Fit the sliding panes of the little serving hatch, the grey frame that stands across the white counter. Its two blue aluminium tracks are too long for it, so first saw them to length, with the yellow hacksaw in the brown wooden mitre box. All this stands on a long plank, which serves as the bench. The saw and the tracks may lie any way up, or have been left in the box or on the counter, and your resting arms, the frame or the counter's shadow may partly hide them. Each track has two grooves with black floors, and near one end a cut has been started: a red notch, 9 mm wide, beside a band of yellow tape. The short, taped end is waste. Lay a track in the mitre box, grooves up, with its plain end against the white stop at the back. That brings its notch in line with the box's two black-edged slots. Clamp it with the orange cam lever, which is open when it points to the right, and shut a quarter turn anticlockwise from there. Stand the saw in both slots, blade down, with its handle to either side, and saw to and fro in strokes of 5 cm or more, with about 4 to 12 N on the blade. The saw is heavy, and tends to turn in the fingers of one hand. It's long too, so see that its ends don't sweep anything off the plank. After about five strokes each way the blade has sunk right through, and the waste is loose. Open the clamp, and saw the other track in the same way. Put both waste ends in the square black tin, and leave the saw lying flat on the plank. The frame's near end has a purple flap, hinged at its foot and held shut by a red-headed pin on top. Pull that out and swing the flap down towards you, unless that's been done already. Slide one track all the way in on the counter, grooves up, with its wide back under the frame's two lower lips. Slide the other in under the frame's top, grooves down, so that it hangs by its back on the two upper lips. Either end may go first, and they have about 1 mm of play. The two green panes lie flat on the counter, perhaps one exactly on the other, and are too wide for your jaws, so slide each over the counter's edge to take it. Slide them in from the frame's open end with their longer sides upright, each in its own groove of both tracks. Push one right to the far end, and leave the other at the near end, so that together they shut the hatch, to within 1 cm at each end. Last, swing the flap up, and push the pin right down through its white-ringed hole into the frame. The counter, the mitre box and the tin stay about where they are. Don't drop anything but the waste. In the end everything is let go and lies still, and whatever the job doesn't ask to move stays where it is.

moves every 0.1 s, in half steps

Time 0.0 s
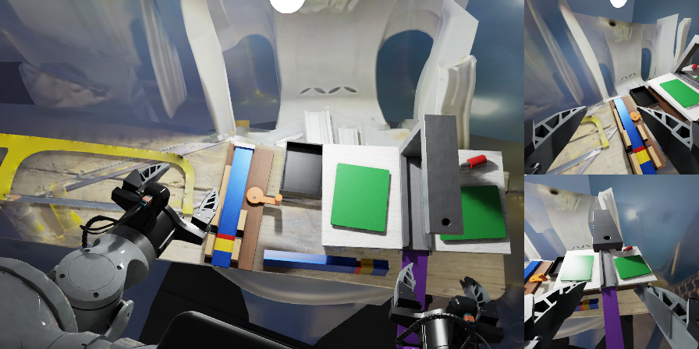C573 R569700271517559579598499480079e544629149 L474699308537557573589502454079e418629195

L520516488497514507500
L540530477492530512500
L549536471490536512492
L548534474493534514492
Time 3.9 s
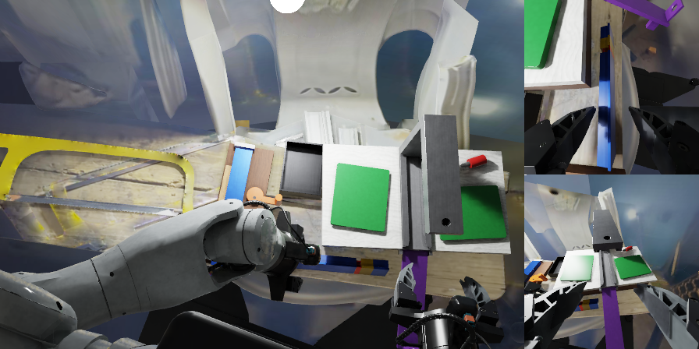C573 R569700271517559579598499480079e544629149 L520743279542591496490500401053e426656250

L504506501500500500460
L502502502500500500460
L500500502500500500462
L500500500500500500478
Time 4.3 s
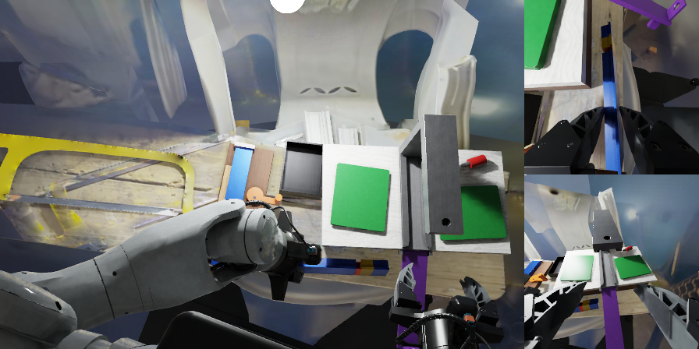C573 R569700271517559579598499480079e544629149 L521743279542591496490500401023e426657250

L500500500500500498478
L500500500500500498478
R482512504489490506500
R465524509476480511500
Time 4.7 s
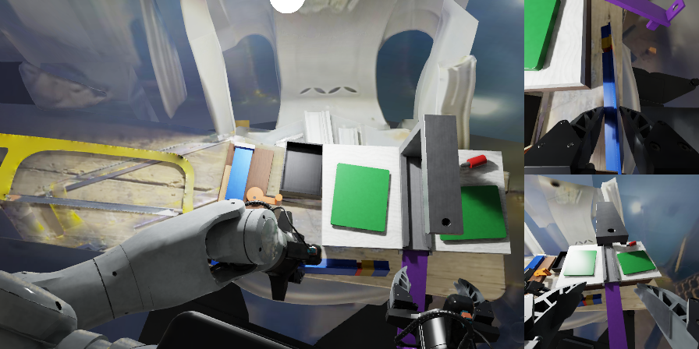C573 R566703270512565575599501484079e546630150 L521743279542590495490500401023e426656250

R465516517478478511500 L493470497
R468510521484482510500 L489442494504500499490
R475508515487486509500 L493436493
R473508516487486509494 L471452500507500496490
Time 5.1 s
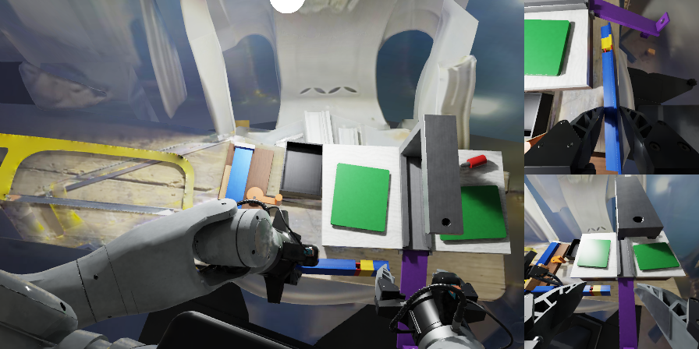C573 R560706272498575566600507496078e553636155 L518734278543590498490502401023e420654248

R470512512483484508494 L449460510513500495490e445470471
R468512515485484507500 L437464511516500497490e438462466
R480506512493490504500 L460476504510500498490
R478508513491490504500 L459480508510500498490
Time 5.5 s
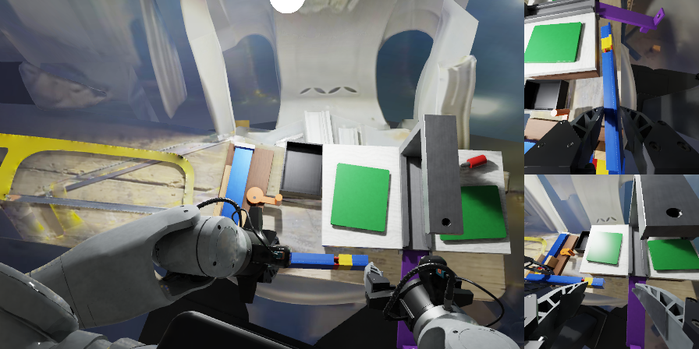C573 R554708274488581557599511504074e558641160 L508728280545589506490511401023e410647244

R466514511483486508500 L446476517513500495490
R463510518483484508500 L430476518516500497490
R477504515491490504500 L455484509510500498490
R473506516491490504493 L455490511510500498490
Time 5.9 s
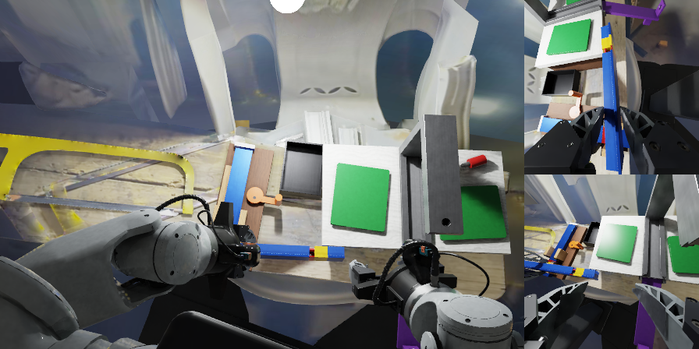C573 R547710276480586547598517511073e564646169 L497724284547587514490521403023e400639241

R460514512485488507493e616498566 L445488520513500495490
R459514519482482504500 L427490521516500499490
R478510513488486500500e595490572 L453492512510500500490
R473508520489486498495 L453498512510500500490
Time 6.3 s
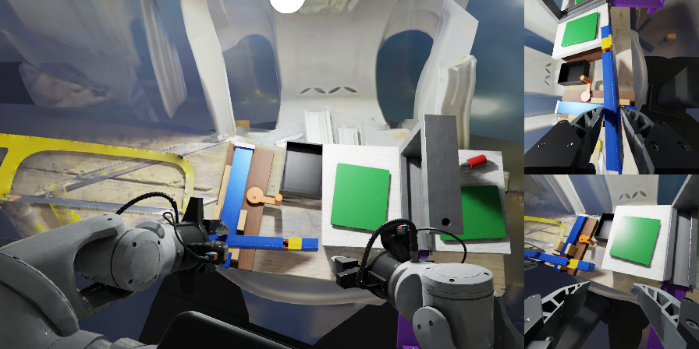C573 R539713278472589535596523516067e583645183 L486722287549585522490530405023e393629239

R451512520484486501495 L443498522514500497490
R443510530484484501500 L427502523514500499490
R468506525492490500500 L450502514510500500490
R462504526494492499495 L449506512510500500490
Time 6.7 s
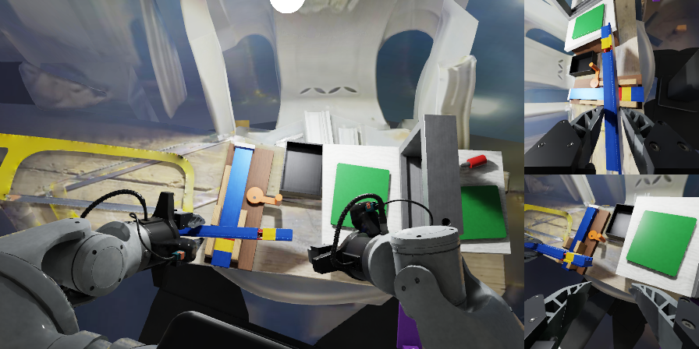C573 R530715281469592524594527521063e589646200 L475722291550581530491539408023e388621239

R444510524490494500495e497512582 L442508518514500499490
R434508534490492500500 L426514519515500501490
R458506525494494499500 L451508510508500500490
R454506526497498496494e481510555 L447512511509500502490
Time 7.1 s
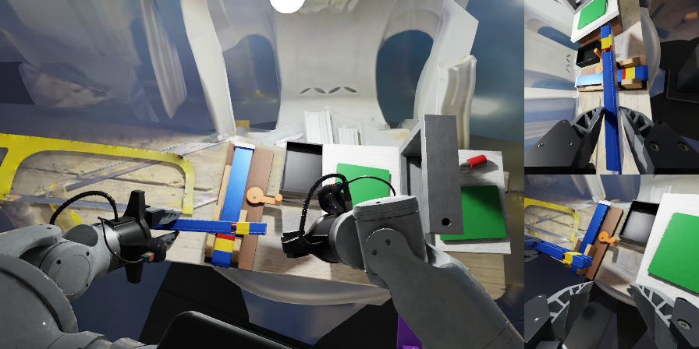C573 R519717286468593517593528522058e585650213 L464724295551578537491547412023e386615239

R444512528497502495495e468512562 L440512516514500499490
R432510535497502495500 L426520515515500503490
R455508521 L451514508509500502490
R454510524503506495495e474504542 L451514508508500500490
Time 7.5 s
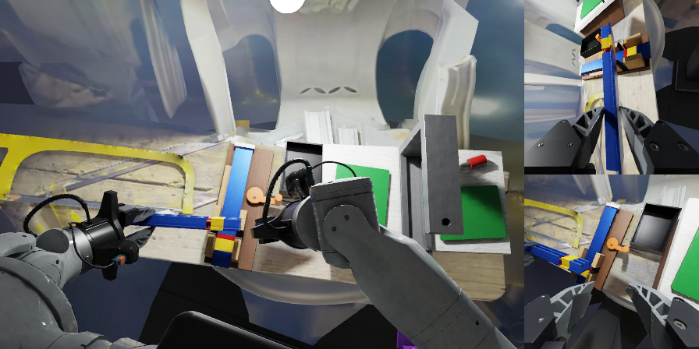C573 R509719291472595516595524519054e577653223 L453726297551574543491555417023e385613238

R451518530506514489495e465504550 L441516512512502500490
R439516533506512489500 L424524509513500503490
R457510521503506493500 L450516506509500502490e503506485
R469512517505510493500 L451516502509500502490
